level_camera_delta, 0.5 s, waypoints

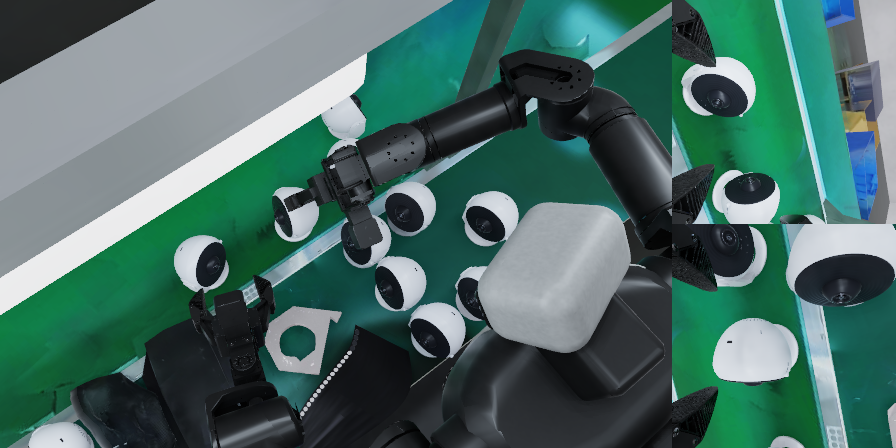R -48 1105 480, -31 92 24, -87 -17 -47, 92. L -206 1066 289, -28 52 81, 96 8 28, 92. Camera 1256, 0 94 35, 100 0 0

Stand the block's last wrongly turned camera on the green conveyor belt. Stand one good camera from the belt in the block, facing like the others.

R494502483499500501499 L487497491500500500499
